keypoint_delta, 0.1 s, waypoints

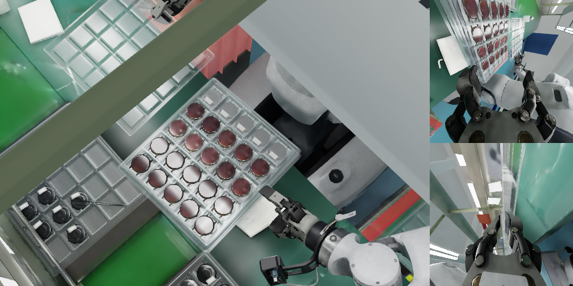R -150 1041 717, -69 10 -72, 6 100 7, 9. L 111 936 206, -64 48 59, -35 -87 33, 89. Camera 1150, 0 94 34, 100 0 0

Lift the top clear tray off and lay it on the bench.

R513529496494511509494493507 L500500499498496502502504499
